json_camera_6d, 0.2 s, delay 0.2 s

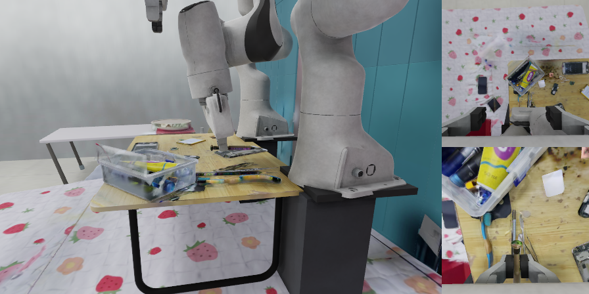R 3 -5 577, 18 95 25, -13 -23 96, 8. L -107 -207 423, 0 97 24, -17 -24 96, 78. Camera 198, 0 -97 -23
{"right": {"position": [0.003, -0.005, 0.577], "rotation": [-0.974, 0.211, -0.081, -0.130, -0.229, 0.965], "gripper": 0.008}, "left": {"position": [-0.107, -0.207, 0.423], "rotation": [-0.986, 0.042, -0.163, -0.169, -0.240, 0.956], "gripper": 0.078}}

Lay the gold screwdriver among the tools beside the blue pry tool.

{"right": {"position": [0.002, 0.028, 0.559], "rotation": [-0.977, 0.211, -0.028, -0.078, -0.232, 0.970], "gripper": 0.002}, "left": {"position": [-0.107, -0.207, 0.423], "rotation": [-0.986, 0.042, -0.163, -0.169, -0.240, 0.956], "gripper": 0.078}}
